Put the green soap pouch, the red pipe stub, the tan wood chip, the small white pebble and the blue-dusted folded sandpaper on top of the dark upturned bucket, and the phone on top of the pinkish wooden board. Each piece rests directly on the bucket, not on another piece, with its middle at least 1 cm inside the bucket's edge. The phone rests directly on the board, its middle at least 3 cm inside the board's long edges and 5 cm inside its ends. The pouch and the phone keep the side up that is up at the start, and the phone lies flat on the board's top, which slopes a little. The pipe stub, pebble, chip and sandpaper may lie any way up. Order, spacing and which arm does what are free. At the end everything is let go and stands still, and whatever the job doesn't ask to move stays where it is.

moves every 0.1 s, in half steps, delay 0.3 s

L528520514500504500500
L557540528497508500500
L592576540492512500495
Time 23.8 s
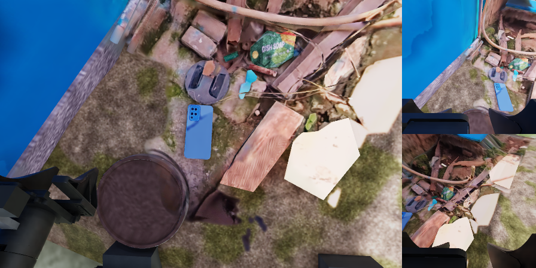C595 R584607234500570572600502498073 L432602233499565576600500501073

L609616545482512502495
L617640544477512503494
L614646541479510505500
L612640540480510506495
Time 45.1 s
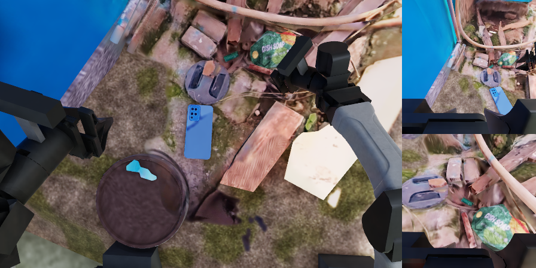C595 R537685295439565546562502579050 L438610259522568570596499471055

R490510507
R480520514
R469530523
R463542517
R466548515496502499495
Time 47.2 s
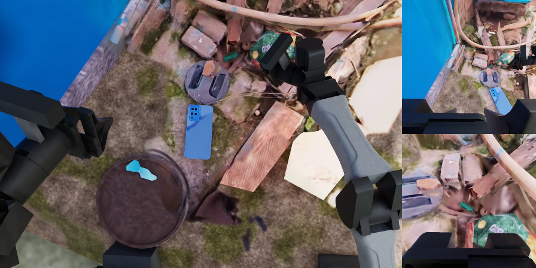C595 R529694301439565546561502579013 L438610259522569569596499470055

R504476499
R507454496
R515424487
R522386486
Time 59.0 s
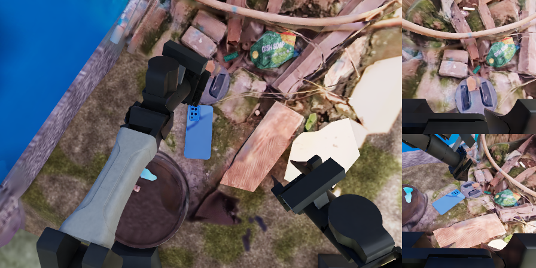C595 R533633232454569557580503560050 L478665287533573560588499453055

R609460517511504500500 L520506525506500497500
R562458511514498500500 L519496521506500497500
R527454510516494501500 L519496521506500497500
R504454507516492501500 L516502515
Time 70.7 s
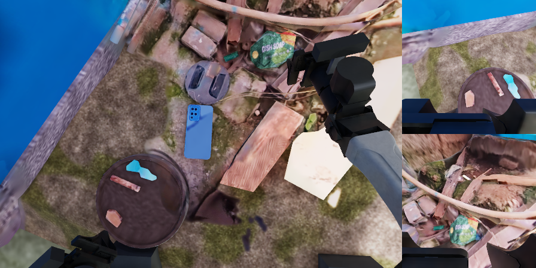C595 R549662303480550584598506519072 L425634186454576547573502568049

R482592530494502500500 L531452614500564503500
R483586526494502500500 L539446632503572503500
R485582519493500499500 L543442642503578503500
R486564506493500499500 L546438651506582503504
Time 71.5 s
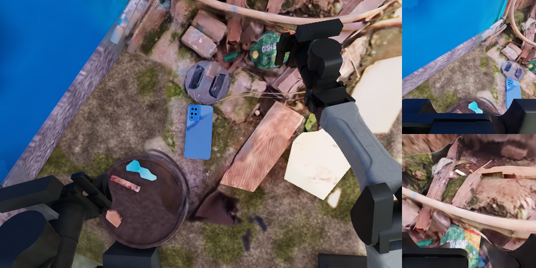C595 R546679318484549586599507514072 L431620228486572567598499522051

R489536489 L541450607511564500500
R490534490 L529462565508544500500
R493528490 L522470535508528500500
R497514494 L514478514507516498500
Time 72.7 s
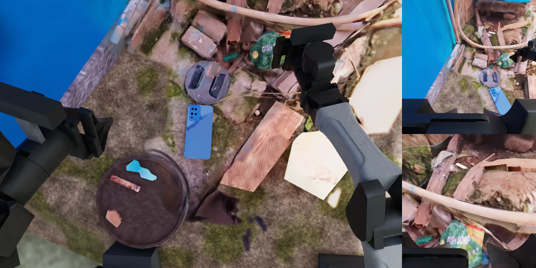C595 R545683317484551584599507515072 L439609259522569569596499471052

hold
hold
hold
R497502506
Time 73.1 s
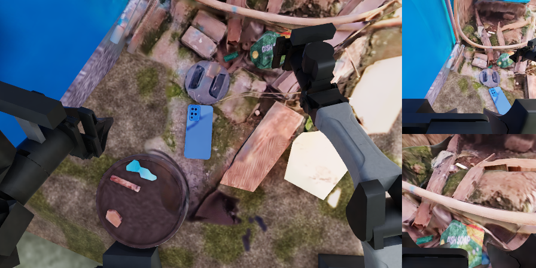C595 R545683317484551584599507515072 L439610259522569569595499470052

R492506511
R492510514
R493520510
R496532499
R496538493
R493536490
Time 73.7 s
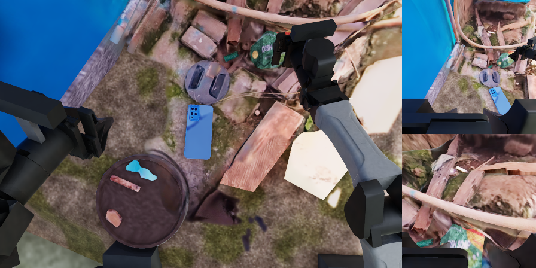C595 R544682319484550585599507514072 L439610259522569569595499470052

R489532489
R486530486
R483536480
R481544473
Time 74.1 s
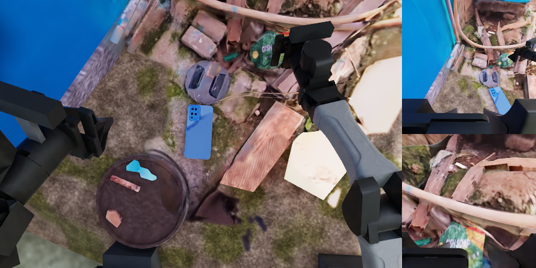C595 R544685319484550585599507514072 L439610259522569569595499470052

R484550468493500499500
R485550466493500499500
R485548466492500500500
R485544469492498500500
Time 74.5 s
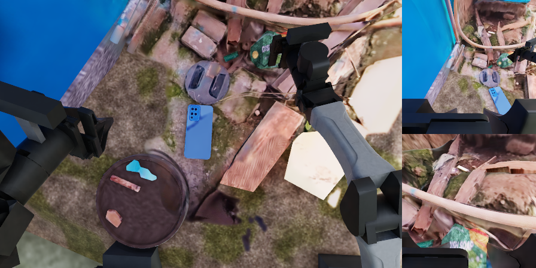C595 R542685319484548586599507514072 L439610259522569569595499470052

R485542469493498499500
R487540470493500499500
R484542468490500499500
R481544465490498499500
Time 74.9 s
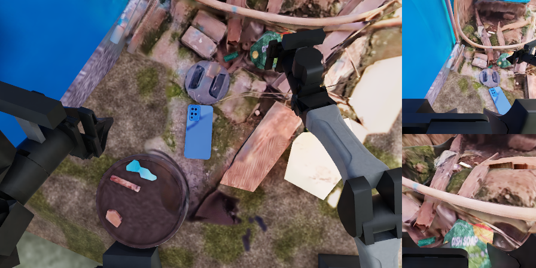C595 R540687317484547587599507514072 L439610259522569569595499470052

R478544465490498499500
R477544466489498500500
R474542466489498500500
R476538471489498500500
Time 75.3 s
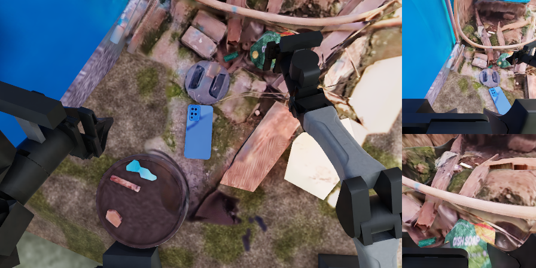C595 R539687317485546587599506514072 L439610259522569569595499470052

R481534476490498499500
R484528482493500499500
R486522489
R487520490
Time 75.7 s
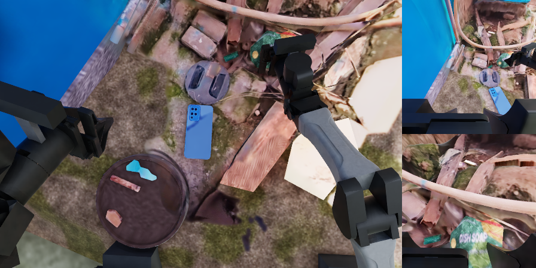C595 R535689314484549586599507515072 L439610259522569569595499470052

R489520492
R491518494
R494516494
R494516494
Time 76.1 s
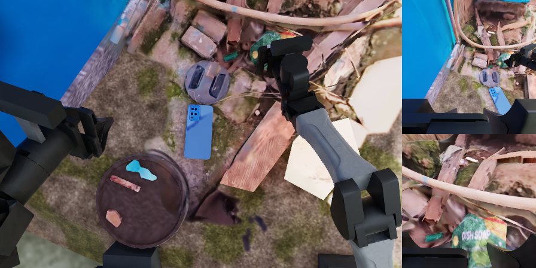C595 R534689313484550585599507514072 L439610259522569569595499470052

R494516494
R494516494
R494516494
R497514494
R498514493
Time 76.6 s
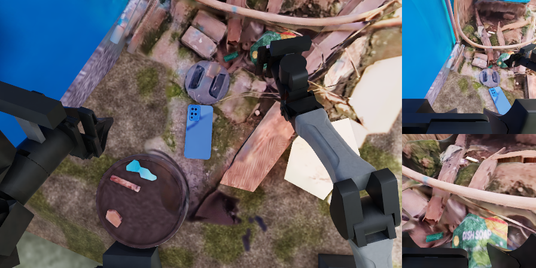C595 R534690314485549586599507514072 L439610259522569569595499470052

R500512494
R500512494
R500512494
R500512494
R500512494
R500512494
R500512494
R500510494
R501510496
R501510496
R501492496
R503476497
R513460504
R523446511
R538432521
R549420533
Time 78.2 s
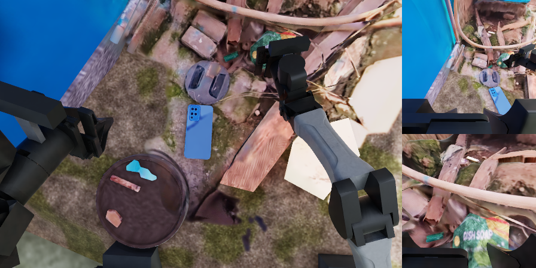C595 R533690313485550585599506514072 L439610259522569569595499470052

R559414540507504501500
R566410547510506501500
R573406554513510498500
R577404558516512498500
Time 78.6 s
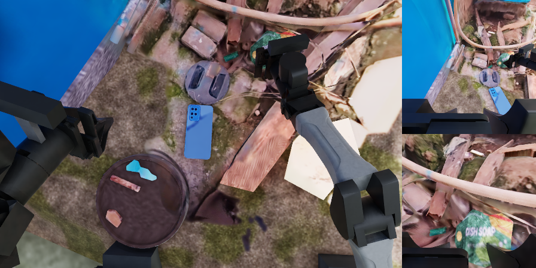C595 R533691311480555581598508519072 L439610259522569569595499470052

R573404557518512498500
R557416550517510497500
R546428547515508496500
R544434549515508496500
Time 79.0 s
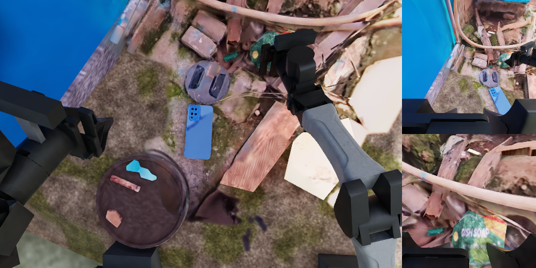C595 R536689313480557580598510518071 L439610259522569569595499470052

R537440548517506497500
R530446538515504496500
R526450531513504496500
R524448529513504496500
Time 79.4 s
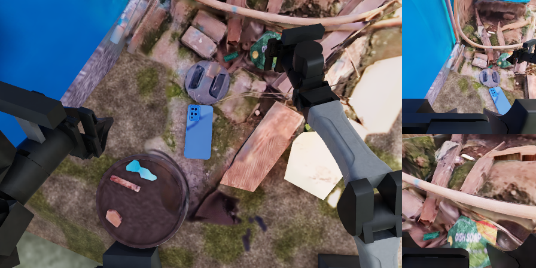C595 R539687316481556581598510516071 L439610259522569569595499470052

R523446531513504496500
R524446529513504496500
R524446529513504496500
R523450528513504496500
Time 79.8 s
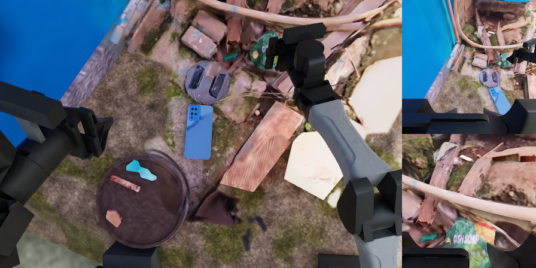C595 R540687316481555581598510516071 L439610259522569569595499470052

R519454524511504497500
R513460518510502498500
R506466514507502498500
R502468510
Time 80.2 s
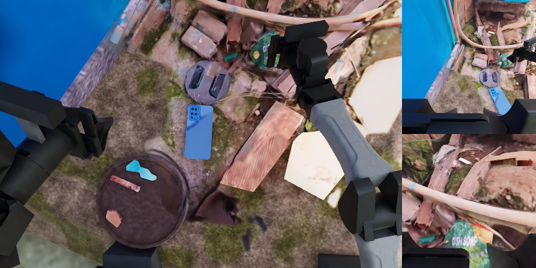C595 R542686318483554583598508515071 L439610259522569569595499470052

R500470508
R497472506
R494472506
R492478503
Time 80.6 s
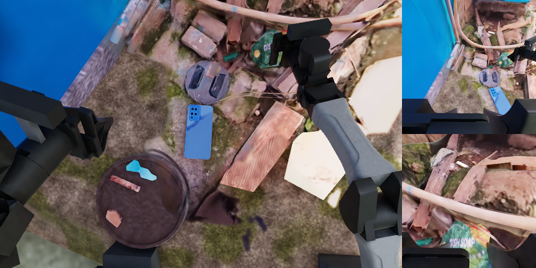C595 R543685319484553583599506515071 L439610259522569569595499470052

R487486499
R487500496
R489508494
R490512493
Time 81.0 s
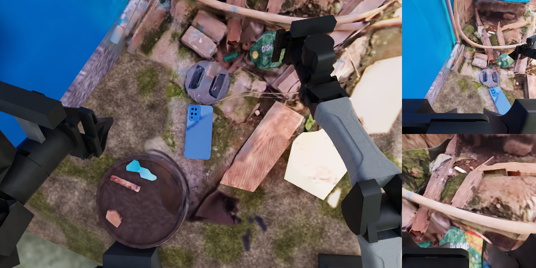C595 R545681321485551585599506513071 L439610259522569569595499470052

R491512494
R494512494
R497512494
R497512494
R499512496
R499510496
R494520494
R493526493
R493526493
R493534490
R493542490
R494546489
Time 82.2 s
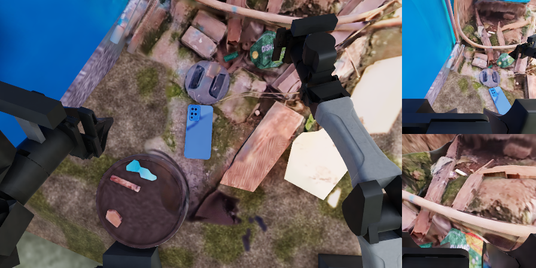C595 R544680321485550585599506514071 L439610259522569569595499470052

R496554485494500500500
R496558485
R497566480493500499500
R498574476489500497500
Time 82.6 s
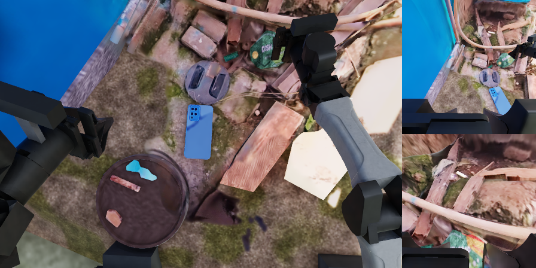C595 R544679322485548586599507514071 L439610259522569569595499470052

R498576473487500499500
R500576475487500499500
R501576473486500497500
R500574475487500499500
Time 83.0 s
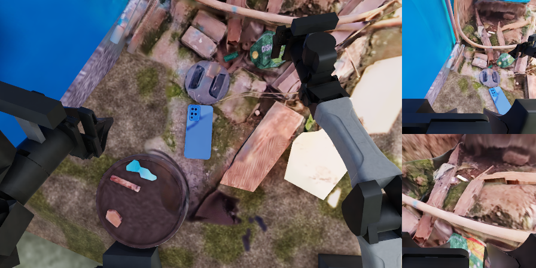C595 R543677323484546587599507514071 L439610259522569569595499470052

R500574475487500499500
R500574475487500499500
R500568477489500497500
R500546483491500497500
R498514493
R499510496
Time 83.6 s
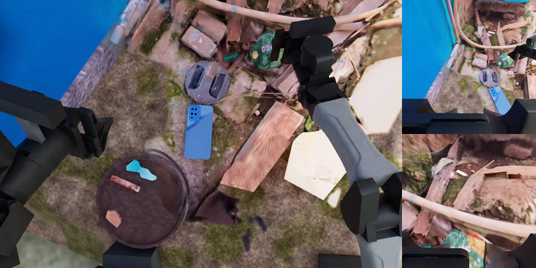C595 R543683321484549586599507514071 L439610259522569569595499470052

R499510496
R496514493
R493516490
R490520485
R487526482
R483528478
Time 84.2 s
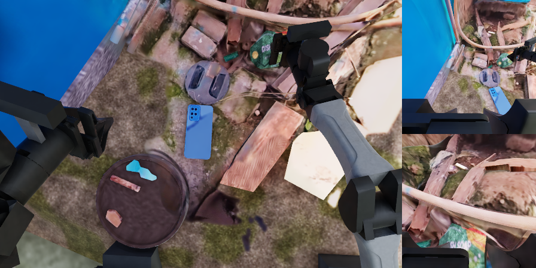C595 R543686320485550585599506514071 L439610259522569569595499470052

R480530475493496502500
R476534471492494503500
R474536466490494502500
R470538465489494503500
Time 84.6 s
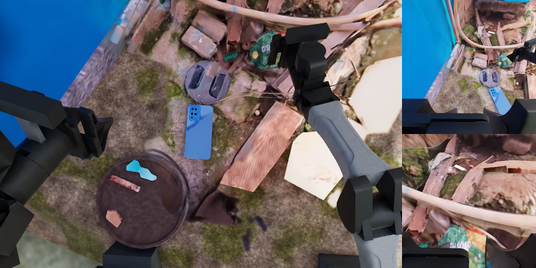C595 R543686320488547587599505511071 L439610259522569569595499470052

R467540462487492502500
R464542459486492503500
R460544458484492502500
R457544455483492503500
